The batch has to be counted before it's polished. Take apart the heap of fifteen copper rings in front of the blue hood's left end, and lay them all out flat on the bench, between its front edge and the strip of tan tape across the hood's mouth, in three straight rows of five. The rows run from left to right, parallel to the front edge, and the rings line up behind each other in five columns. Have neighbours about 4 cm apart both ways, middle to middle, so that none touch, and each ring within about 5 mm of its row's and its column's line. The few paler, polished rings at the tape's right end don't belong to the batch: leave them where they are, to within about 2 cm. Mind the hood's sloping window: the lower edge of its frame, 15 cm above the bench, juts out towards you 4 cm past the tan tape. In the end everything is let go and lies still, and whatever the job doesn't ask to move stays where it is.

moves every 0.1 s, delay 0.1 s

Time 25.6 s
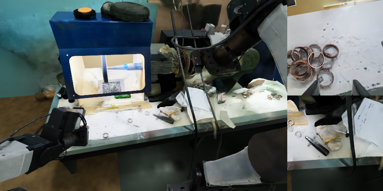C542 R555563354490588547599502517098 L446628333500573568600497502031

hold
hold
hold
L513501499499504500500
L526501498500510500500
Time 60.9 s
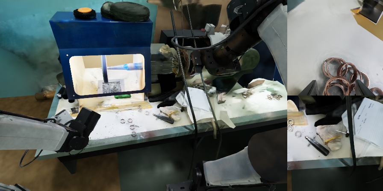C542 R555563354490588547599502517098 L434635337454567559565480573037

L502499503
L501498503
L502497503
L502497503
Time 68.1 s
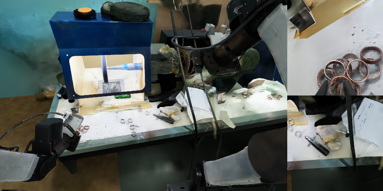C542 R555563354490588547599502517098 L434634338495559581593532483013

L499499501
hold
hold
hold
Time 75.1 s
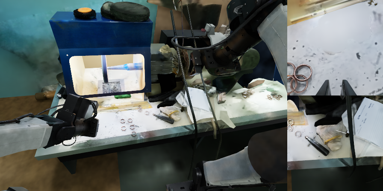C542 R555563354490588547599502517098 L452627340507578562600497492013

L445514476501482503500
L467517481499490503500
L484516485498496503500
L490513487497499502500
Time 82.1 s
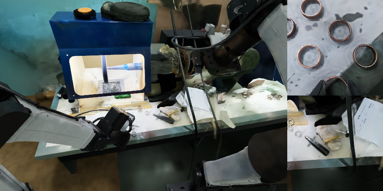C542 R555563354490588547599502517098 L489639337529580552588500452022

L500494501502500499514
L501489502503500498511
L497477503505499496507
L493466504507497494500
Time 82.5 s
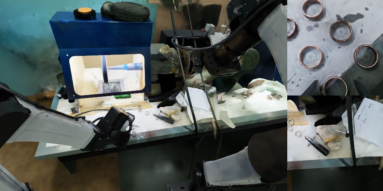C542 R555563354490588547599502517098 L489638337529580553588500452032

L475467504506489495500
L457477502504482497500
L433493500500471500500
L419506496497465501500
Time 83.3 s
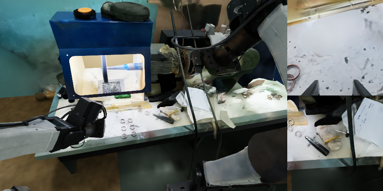C542 R555563354490588547599502517098 L457626340501576565600498501032

L443515489497472501500
L461517488498481501500
L479514488498489501500
L486513489498494501500
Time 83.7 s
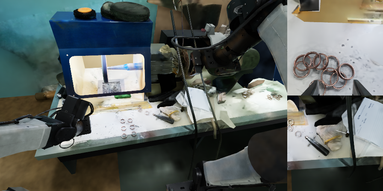C542 R555563354490588547599502517098 L442628340483576562596498528032

L489512490497496501500
L490512490497497501500
L491512490497497502500
L491512490497498502500
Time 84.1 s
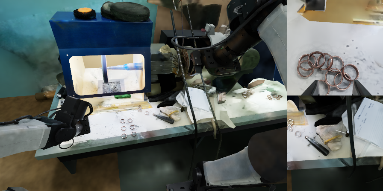C542 R555563354490588547599502517098 L441628340481576562595498531032

L493509492498498501500
L496505495
L499502498
hold
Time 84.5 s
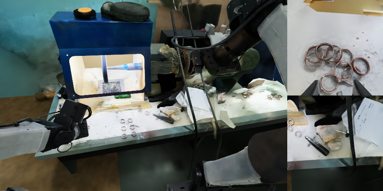C542 R555563354490588547599502517098 L439631337479577560595500532032

hold
hold
hold
L498500505501499500480
L496500510502499500480
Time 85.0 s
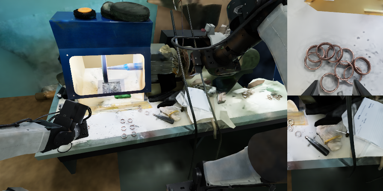C542 R555563354490588547599502517098 L439631338479577560594500533027

L494502512501499500491
L495503512
L498505510
L502505509499504500500
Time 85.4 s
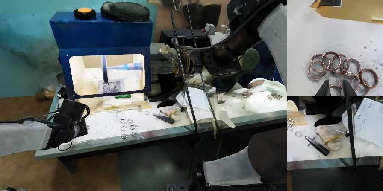C542 R555563354490588547599502517098 L436632340477576561593499537013

L504507506499504500500
L505510504499504500500
L505512502498504500500
L504514499497504500500
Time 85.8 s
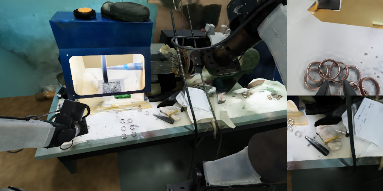C542 R555563354490588547599502517098 L436634342477575562593499537013

L504512498497504500500
L504509499498503500500
L504506499498503500500
L504504499498503500500
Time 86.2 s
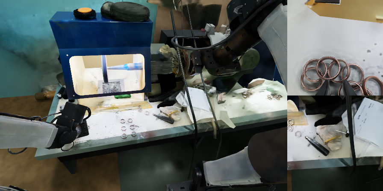C542 R555563354490588547599502517098 L436637342477576561593499536013

L504503499498503500500
L504503499498503500500
L504503499498503500500
L504502499499503500500
L503502499499503500500
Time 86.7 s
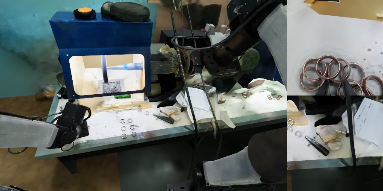C542 R555563354490588547599502517098 L436638342477576561593499536013

L502501499
hold
hold
hold
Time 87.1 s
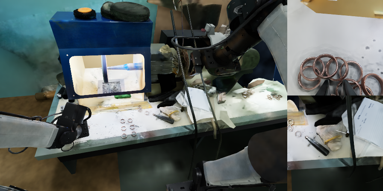C542 R555563354490588547599502517098 L436638342478577560594500534013

L500500500500500500487
L500500500500500500487
L500492502503500499500
L500485503505500499500
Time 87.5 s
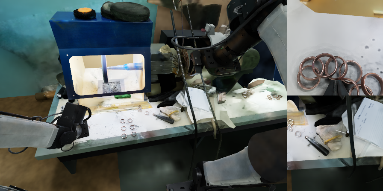C542 R555563354490588547599502517098 L436638342479577560594500534002

L503479503506500498500
L506476504507501498498
L520484506505505499498
L534492508503508500498
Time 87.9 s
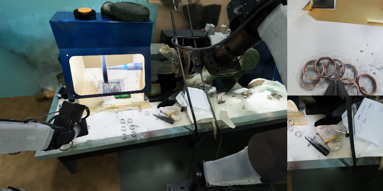C542 R555563354490588547599502517098 L438634342481574564595497532002

L551495514503511502498
L559493523505511502499
L564486532509509501498
L563484535511508500498
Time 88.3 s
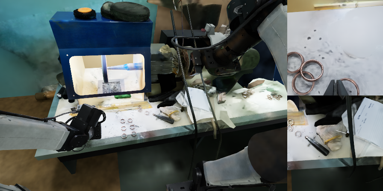C542 R555563354490588547599502517098 L455636343490575565599500514002

L549491532510504500498
L534499529508502501498
L517500526507498500499
L508498524507497499499
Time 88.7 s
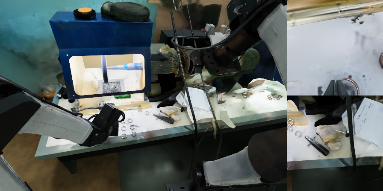C542 R555563354490588547599502517098 L470638350496571570600501505002

L504496518506497499499
L502498512503498501499
L501498508
L501498507
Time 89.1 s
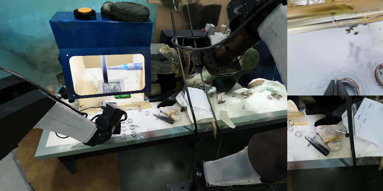C542 R555563354490588547599502517098 L471639353496568573600500506002

L501498507
L501498506
L501498507
L501498507
L501498505
L501498503
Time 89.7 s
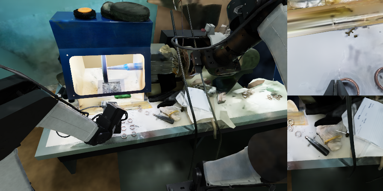C542 R555563354490588547599502517098 L472639354495568573600500506002

L500498502
L500499502
L500498502
L500498501
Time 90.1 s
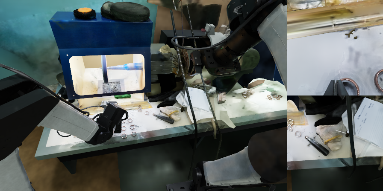C542 R555563354490588547599502517098 L472639355495568573600501507002

L500499501
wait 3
L500499501500500499514
L500499501500500499512
L500499500500500499507
hold
hold
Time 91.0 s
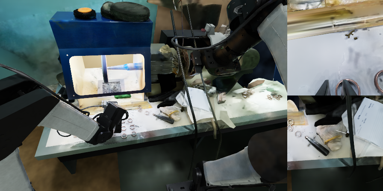C542 R555563354490588547599502517098 L472638355495568573600501507013

hold
L502492502502500498500
L503484504504500497500
L504478502505501497500
L505472500505501496500
L487468493503499500500
L470468488500496504500
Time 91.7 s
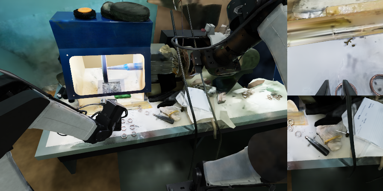C542 R555563354490588547599502517098 L471634355495567574600499507013

L449480477495494511500
L435497467488494518500
L443514463485497521500
L458519467486500520500
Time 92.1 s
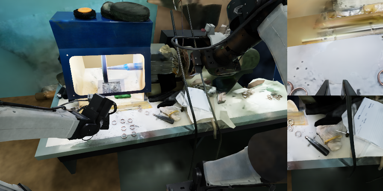C542 R555563354490588547599502517098 L456628348483572567599511513013

L477514478491501513500
L486508486496501508500
L491503492499500505500
L492504492499500504500
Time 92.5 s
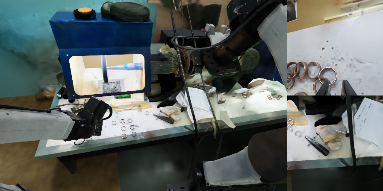C542 R555563354490588547599502517098 L450631343475576561597523510013

L492503492499500503500
L493504492
L494502494
L496501497
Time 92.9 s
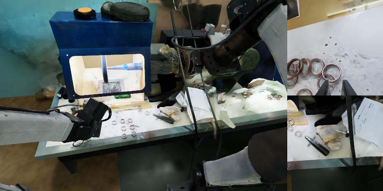C542 R555563354490588547599502517098 L448632342474576560596525510013

L498500499
hold
hold
hold
L498503506502498499524
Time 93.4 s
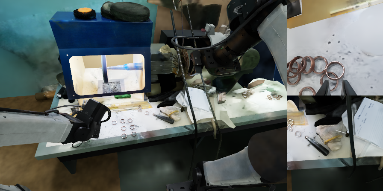C542 R555563354490588547599502517098 L448632341473575560596526510013

L496507512503496498524
L494513513502496499511
L493520509499496500500
L495520504498497501500
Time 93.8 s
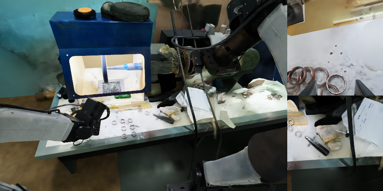C542 R555563354490588547599502517098 L446633345473573563596523515036

L496519500496498502500
L497515498496499502500
L498512499497499501500
L499508500
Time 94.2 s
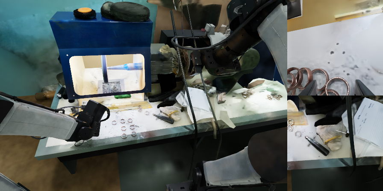C542 R555563354490588547599502517098 L445637346470574560595525516036

L500507500
L500506500
L500505500
L500505500
L500505500
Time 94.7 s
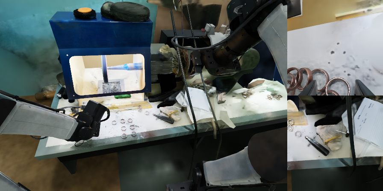C542 R555563354490588547599502517098 L445638346470574560595526516036

L500504500
L501502501
hold
hold
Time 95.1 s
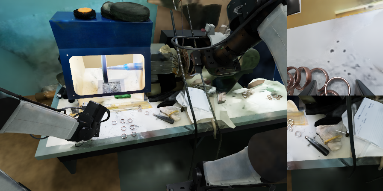C542 R555563354490588547599502517098 L445639346470575559595526516036

L501501501500500500476
L501500500500500500476
L504492502502501499489
L508485503504502497492
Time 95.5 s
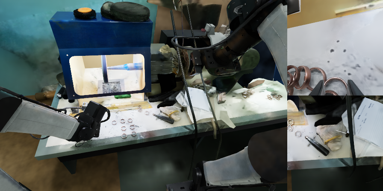C542 R555563354490588547599502517098 L445639346469575559595527516022

L510479503506503497492
L512473503508503496491
L519481499507508495490
L526491494505512494490
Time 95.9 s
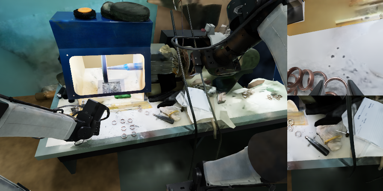C542 R555563354490588547599502517098 L446634347472572563596523516022

L538500490505520492490
L548504489505526490490
L556504491505530488490
L560505491505533488490
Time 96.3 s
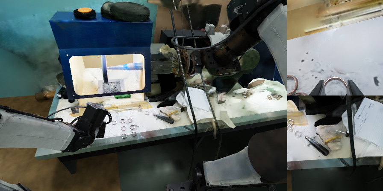C542 R555563354490588547599502517098 L457633346490567573599513502022

L555512490503531490490
L547523487500528494490
L534521488499521496490
L526512492501516496490
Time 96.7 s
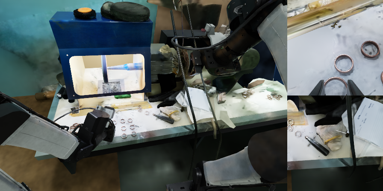C542 R555563354490588547599502517098 L472635347517561578597502477022

L517506493501511498490
L511508492498508500490
L508507490498507501490
L507504492498506500490
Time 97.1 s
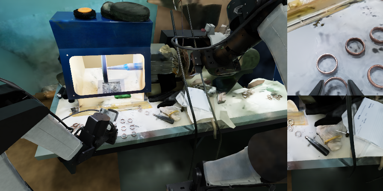C542 R555563354490588547599502517098 L475638347524559577596500471022

L507503492499505500490
L506502493499505500490
L506502493499504500490
L506502493499504500490
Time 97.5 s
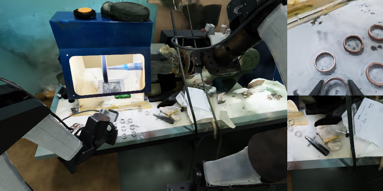C542 R555563354490588547599502517098 L475638346525560576595500470022

L505501495500504500490
L503500497
L502499499
hold
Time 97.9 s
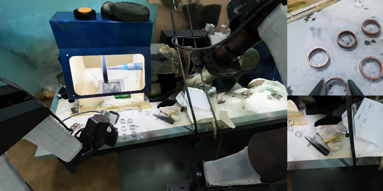C542 R555563354490588547599502517098 L476639345527560575594500466022

hold
hold
L501493501501500499514
L502487502502500498511
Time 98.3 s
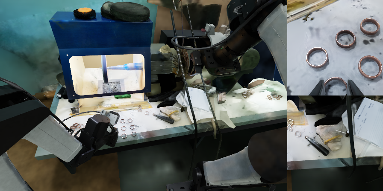C542 R555563354490588547599502517098 L477639345527560575594500466024

L497474503505498496506
L493462505507497495500
L471461502505491496500
L452464498502486496500
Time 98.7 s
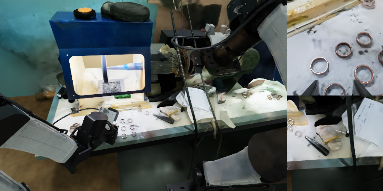C542 R555563354490588547599502517098 L476631345529556577594499466032

L428477492497480498500
L418487487493478500500
L420501481488479501500
L428508477486482502500
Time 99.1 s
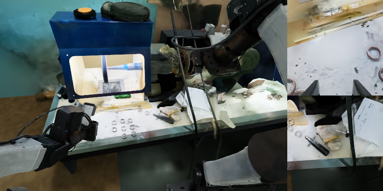C542 R555563354490588547599502517098 L452625341511562578599498488032

L455516477486491502500
L478519479487498501500
L494514487492502500500
L497507493496501500500
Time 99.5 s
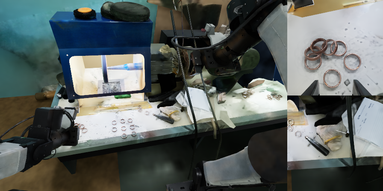C542 R555563354490588547599502517098 L437630333500574567600500500032

L497503497
L496503497
L496502497
L496502497
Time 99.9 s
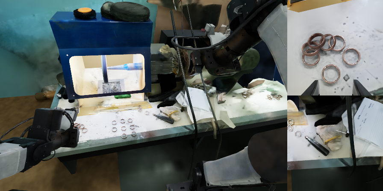C542 R555563354490588547599502517098 L437631332501575566600500498032

L497501498
L498500499
hold
hold
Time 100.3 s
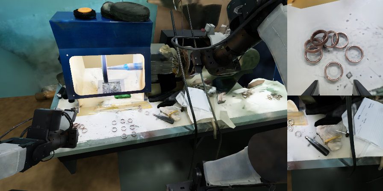C542 R555563354490588547599502517098 L437631332501576565600500499032

hold
hold
L499504506501500500505
L498509513501499500505
L499515514
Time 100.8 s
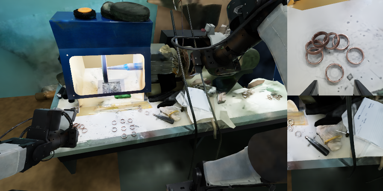C542 R555563354490588547599502517098 L436632333500575567600500500035

L499519511
L499517507497500500500
L500517502495500500500
L501512501497500500500
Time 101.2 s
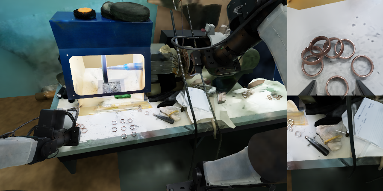C542 R555563354490588547599502517098 L436638336500576565600500501036

L501506503
L501502503
L501502502
L501502502
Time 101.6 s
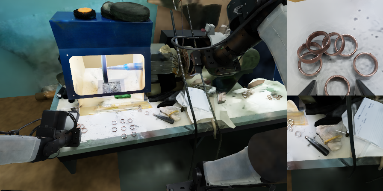C542 R555563354490588547599502517098 L436640336500577563600500501036

L501501502
L501501502
hold
hold
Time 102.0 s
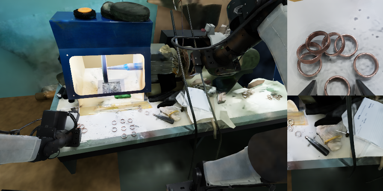C542 R555563354490588547599502517098 L436640337500577563600500501036

hold
hold
L500500500499500500476
L500500500499500500476
